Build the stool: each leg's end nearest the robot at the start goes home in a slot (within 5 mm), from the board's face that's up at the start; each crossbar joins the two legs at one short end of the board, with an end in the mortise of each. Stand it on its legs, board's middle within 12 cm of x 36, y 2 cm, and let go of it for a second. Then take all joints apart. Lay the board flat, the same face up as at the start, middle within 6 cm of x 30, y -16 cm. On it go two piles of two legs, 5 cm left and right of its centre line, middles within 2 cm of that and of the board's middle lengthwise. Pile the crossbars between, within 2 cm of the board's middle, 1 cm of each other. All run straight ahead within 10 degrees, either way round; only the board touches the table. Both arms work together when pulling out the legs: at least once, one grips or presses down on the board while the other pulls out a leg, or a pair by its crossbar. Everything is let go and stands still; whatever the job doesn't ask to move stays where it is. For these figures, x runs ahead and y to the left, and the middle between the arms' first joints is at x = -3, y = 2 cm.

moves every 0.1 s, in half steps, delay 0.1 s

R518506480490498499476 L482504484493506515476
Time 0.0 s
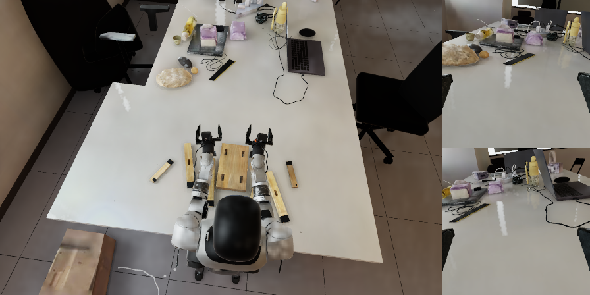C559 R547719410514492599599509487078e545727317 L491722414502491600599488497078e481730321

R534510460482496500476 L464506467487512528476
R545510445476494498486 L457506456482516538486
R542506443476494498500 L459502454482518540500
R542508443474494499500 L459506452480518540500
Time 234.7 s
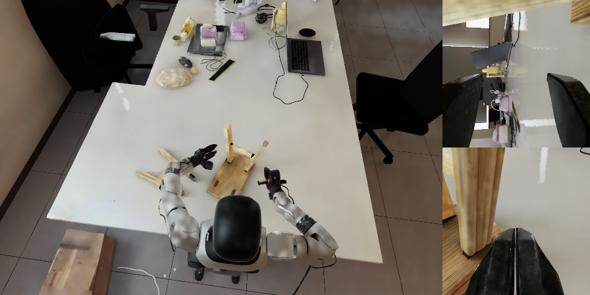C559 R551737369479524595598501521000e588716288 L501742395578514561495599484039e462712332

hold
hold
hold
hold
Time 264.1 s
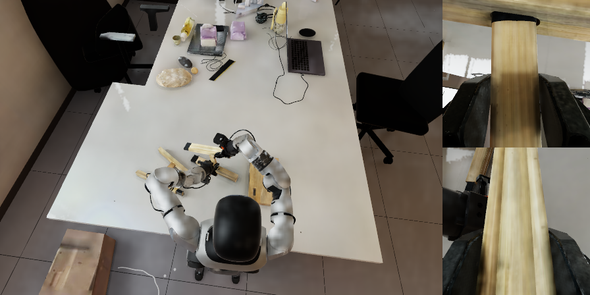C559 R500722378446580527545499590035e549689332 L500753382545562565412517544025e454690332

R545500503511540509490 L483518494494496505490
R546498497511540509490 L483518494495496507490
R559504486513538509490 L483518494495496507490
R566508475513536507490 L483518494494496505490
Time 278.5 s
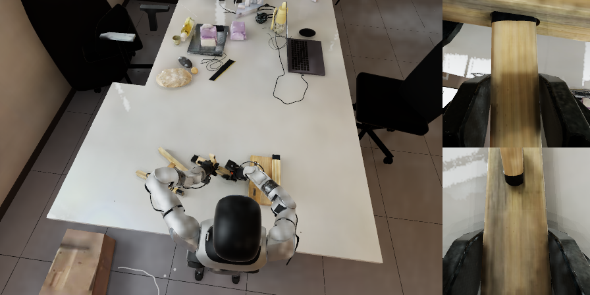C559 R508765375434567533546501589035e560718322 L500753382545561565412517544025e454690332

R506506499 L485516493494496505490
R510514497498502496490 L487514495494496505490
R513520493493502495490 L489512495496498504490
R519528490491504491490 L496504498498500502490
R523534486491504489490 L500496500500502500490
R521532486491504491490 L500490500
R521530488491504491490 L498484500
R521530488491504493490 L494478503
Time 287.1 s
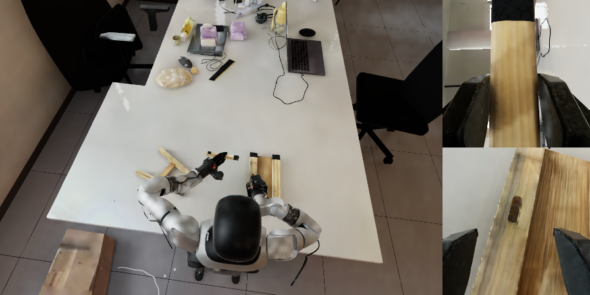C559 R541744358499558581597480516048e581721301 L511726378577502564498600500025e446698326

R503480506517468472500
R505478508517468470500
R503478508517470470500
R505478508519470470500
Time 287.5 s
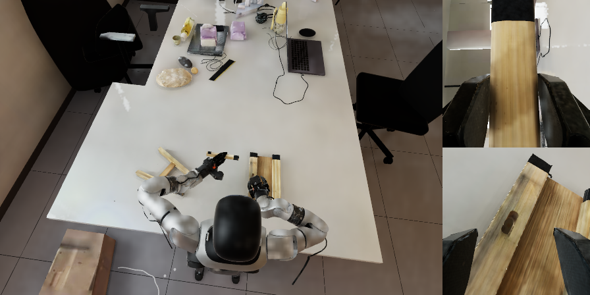C559 R541741358492551585589465530048e584716301 L511726378577502564498600500025e446698326

R503480508519470472500
R505480508521472472500
R505478510523472471500 L502500500
R503478510523472473500 L506500501
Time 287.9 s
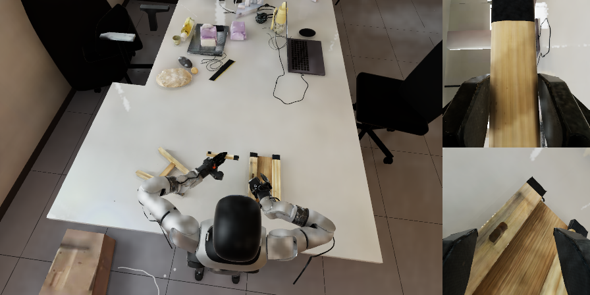C559 R541738359482543588573446541048e588710299 L511726378577502564498600500025e446698326

R505478510525474473500 L512500501
R503478510525474473500 L516500500
R503478510527474473500 L520500500
R503478510527474471500 L526498497
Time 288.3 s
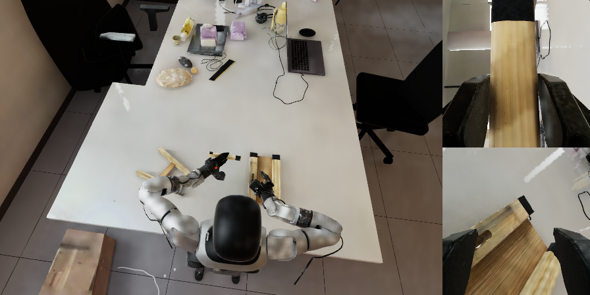C559 R541735360474535590559432544048e590706297 L514727378577502563498600499025e447699327

R503480510529476471500 L530498499
R505482510529476471500 L532496499
R507484509529476473500 L532496501
R507482509531476473500 L528494501
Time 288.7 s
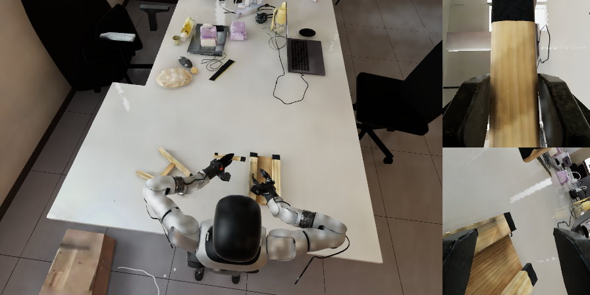C559 R541732361465526590540417539048e592702295 L519727377577502563498600499025e450700329

R505482510531478473500 L530494501
R505484510533478472500 L532494501
R507484509533480472500 L530494501
R509486509535480472500 L526494499
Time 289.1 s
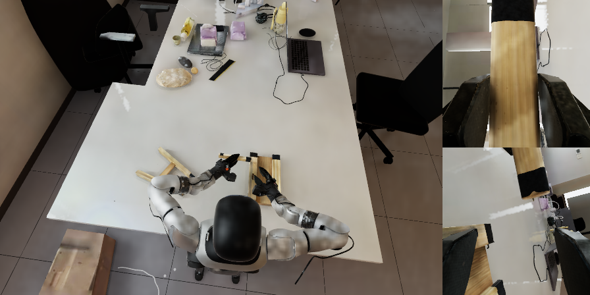C559 R541730362454515588520406526048e592700294 L526727377577502563498600499025e453702331

R509484511536482474500 L520494502
R509486511536482474500 L518494500
R505488514528488481500 L510494503
R500492516519494486500 L504494504
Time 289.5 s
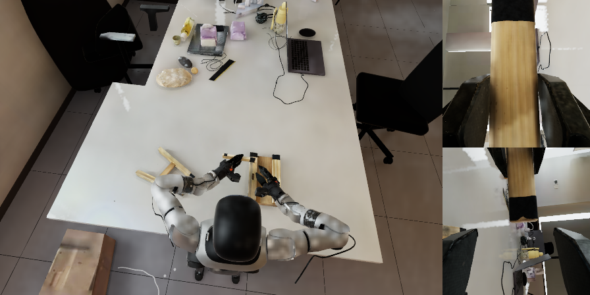C559 R541728363446506584507401511048e592700294 L528727376577502563498600499025e455703332

R498494518513498491500 L502494502
R502494522511498491500 L502494502
R504496522511498491500 L502494502
R506496517507500493500 L504494502
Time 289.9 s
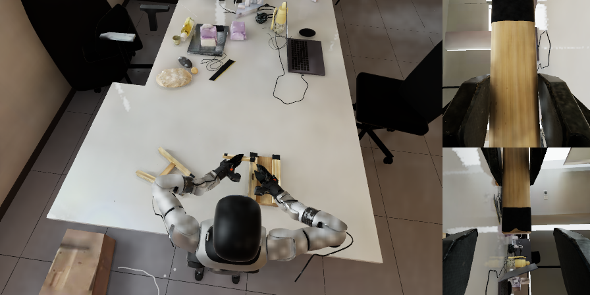C559 R539727365443502582502400504048e592701296 L528727377577502564498600498025e456703332

R507496509 L502496502
R509496507
R509496507
R509496507
R509496507
R507494507
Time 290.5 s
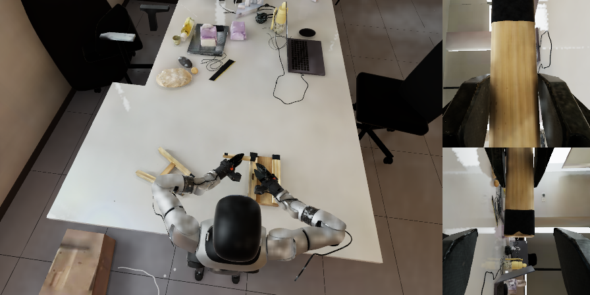C559 R539727366442502582500400502048e591702297 L529726377577502564498600499025e456703332

R505494506
R504496504
R504498502
hold
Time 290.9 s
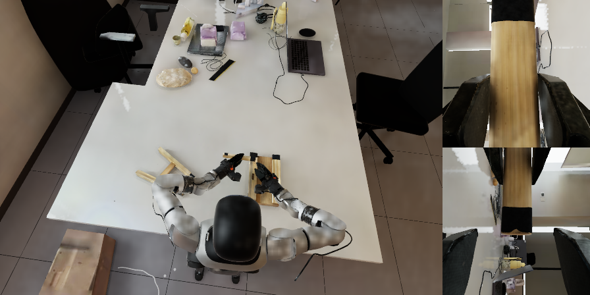C559 R540727366442502582500400502048e591702297 L529726377577502564498600499025e456703332

hold
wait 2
R493500513
R484500524
R481500530500498502500
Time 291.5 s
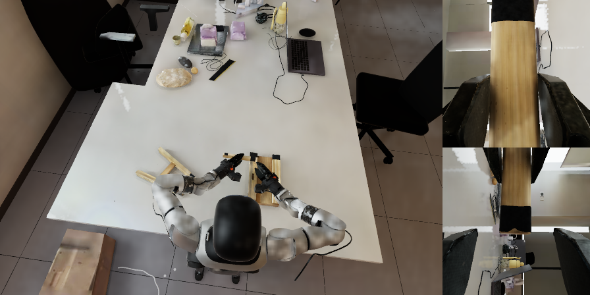C559 R539727367442501582499400501048e591702297 L529726377577502564498600499025e456703332

R487502528
R490502523
R491502513
R493500511498498500500
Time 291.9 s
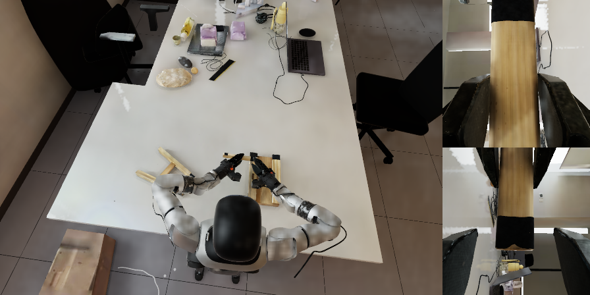C559 R537727372442501582499400500048e589704301 L529726377577502564498600499025e456703332

R489498511
R488498515
R488500515
R491500513
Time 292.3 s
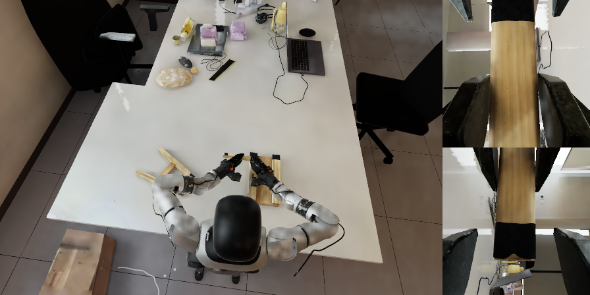C559 R535727374441501581499400501048e589705303 L529726377577502564498600499025e456703332

R493498507
R496498504
R496498502
R496498502
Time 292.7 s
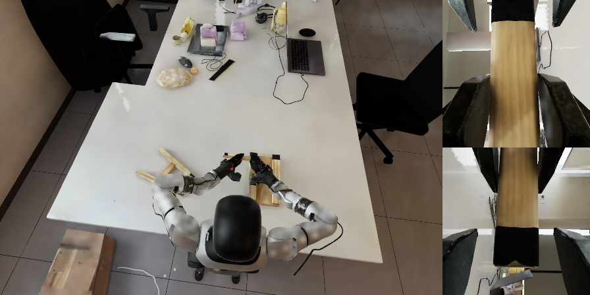C559 R535727375442502581499400501048e588705304 L529726377577502564498600499025e456703332

R494496501
R494496501
R496498500
hold
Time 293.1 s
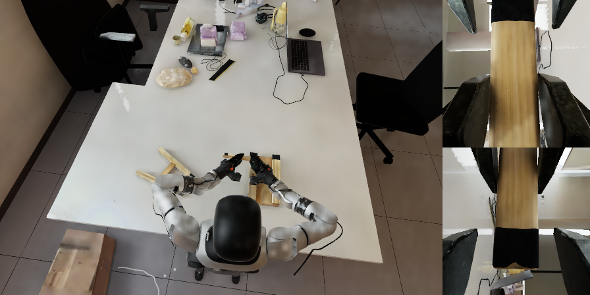C559 R535727375441502581499400501048e588705304 L529726377577502564498600499025e456703332

R498498500500498502460
R500498500500498502460
R500500500500500500467
R500500500502500500476
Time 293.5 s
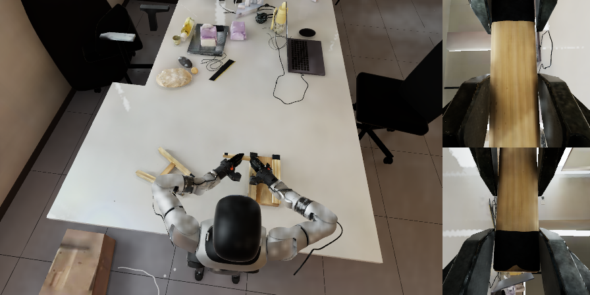C559 R534727375441501581500400502026e588705304 L529726377577502564498600499025e456703332

R500500500502500500476
R500500500500500500476
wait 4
L500502498500500500527
L500502496500500500527
L484500486500500500522
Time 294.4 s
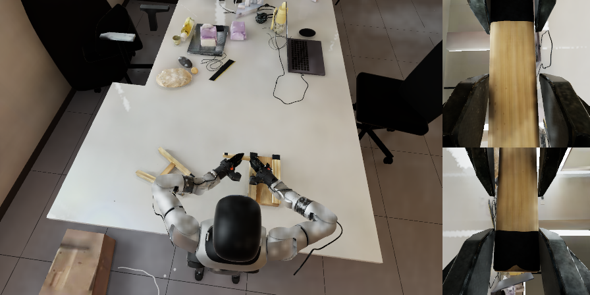C559 R534727375441501581500400501026e588706304 L529726377577502564498600499038e455703332

L471502473
R502500500498500500490 L448506463492498497500
R504502498496502502490 L439508456485498495500
L457506468488500497500
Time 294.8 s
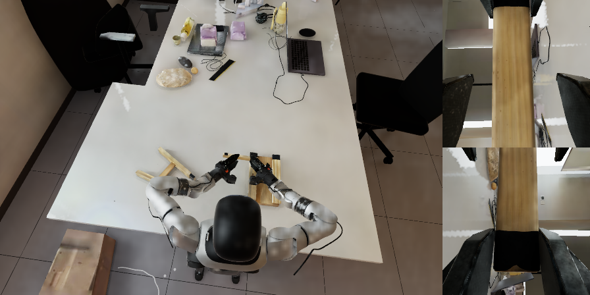C559 R534727375441501581500400502026e588705304 L522726374575503566498600498051e451701329

R506506495487508507490 L465512473479502494500
R510510495479512512490 L454518485469496491500
R513514491470518519490 L435522493459490490500
R515514488466520522490 L442524488454492487500
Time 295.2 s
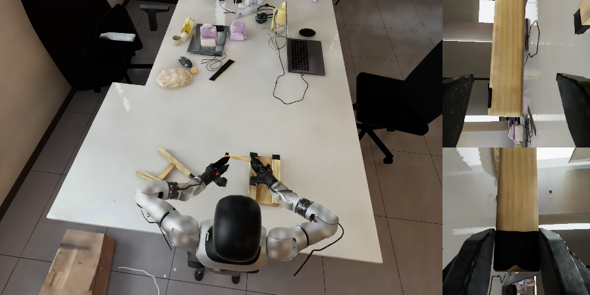C559 R535728374444506583505401510026e588705303 L512728371574509567500599486051e444697323

R515516488466520522490 L443522490454490487500
R515516488466522524490 L437524494454488487500
R515516488466522524490 L435524497456486486500
R517516486466524524490 L435524497456484486500
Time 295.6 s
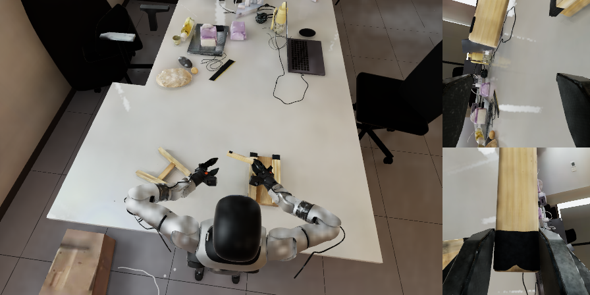C559 R538730372454516587520406528026e589705301 L501731370570522568508592462051e438693317

R517518486468524523490 L434524499456482486500
R515518486468524525490 L434524499456480486500
R515516486470526525490 L433526497456480486500
R515516486470528525490 L431526497458478486500
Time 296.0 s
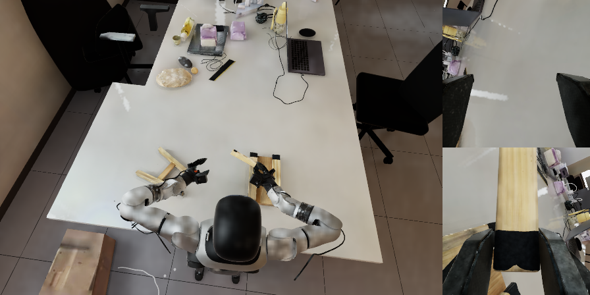C559 R541733370464527589538417540026e590705300 L490734370566533568518580443051e436690312

R515518486472528525490 L433526497458476486500
R515518486473528527490 L431526497458474486500
R513518487473528527490 L429526497458474486500
R513516487475528527490 L429526497460472486500
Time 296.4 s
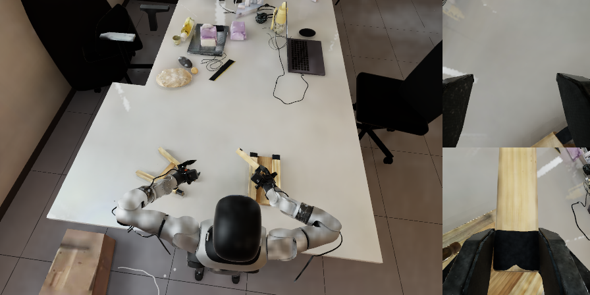C559 R543735368474536590557431545026e589706299 L480737370560545566530564429051e435687308

R512518485475530527490 L428524499461470488500
R514518484475530527490 L427524497461470488500
R512518485475530527490 L425526498463468488500
R512518485477532527490e490528499 L424524500465466488500
